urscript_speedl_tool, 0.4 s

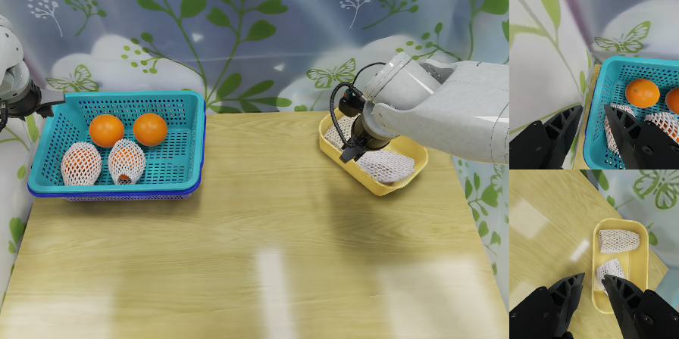R 215 631 419, -1 96 29, 73 -19 66, 33. L -452 590 468, -28 91 29, 95 22 23, 34. Camera 772, 0 86 50, 100 0 0

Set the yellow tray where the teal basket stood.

halt
